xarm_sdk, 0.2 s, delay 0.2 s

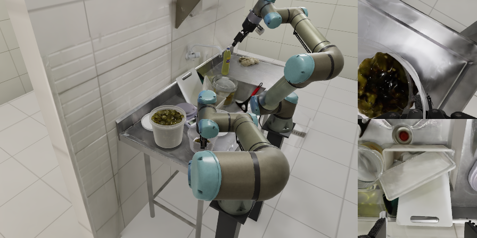R 371 -396 418, 47 -2 -88, 1 100 -2, 88. L 235 211 114, 8 -13 -99, -49 86 -15, 4. Camera -193 1052 951, 45 -67 -58, -83 -56 0
right.set_servo_cartesian([371.3, -395.9, 418.3, -179.0, 28.2, 179.9])
right.set_gripper_position(850)
left.set_servo_cartesian([235.0, 211.2, 114.3, -171.1, 0.1, -150.2])
left.set_gripper_position(39)

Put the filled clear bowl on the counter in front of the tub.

left.set_servo_cartesian([234.1, 214.2, 100.4, -171.0, 0.1, -150.1])
left.set_gripper_position(1)
